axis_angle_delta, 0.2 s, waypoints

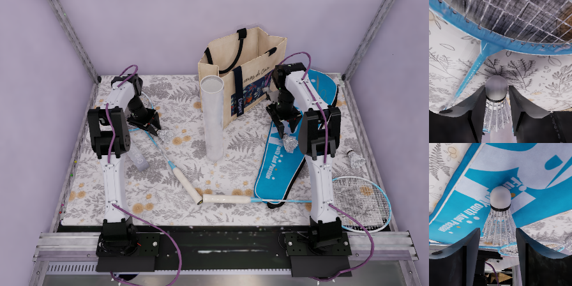R 398 -247 78, -15 -5 -99, 35 -94 -1, 46. L 445 265 20, -9 -16 -98, 90 -43 -1, 27. Camera -178 9 961, 51 1 -86, 0 -100 -2

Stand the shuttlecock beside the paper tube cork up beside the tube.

right position: 0.6 0.0 -3.8; rotation: 0.14 -0.98 -0.13 2.2; gripper: 4.6
left position: -0.2 0.2 0.8; rotation: 0.83 -0.56 -0.06 0.2; gripper: 0.0
